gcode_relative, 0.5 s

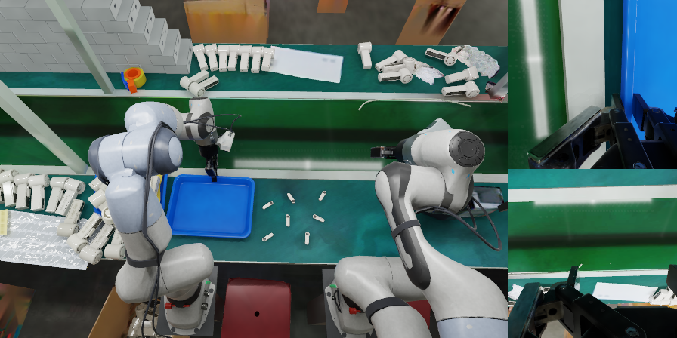R 348 -345 396, 48 1 -88, 0 100 1, 88. L 437 234 26, -54 -12 -84, -84 3 54, 17. Camera -134 43 1208, 46 2 -89, 3 -100 -1

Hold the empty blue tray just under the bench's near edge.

T2 G91 G1 X-0.2 Y0.3 Z0.2 A0.0 B0.0 C0.0 S17.6
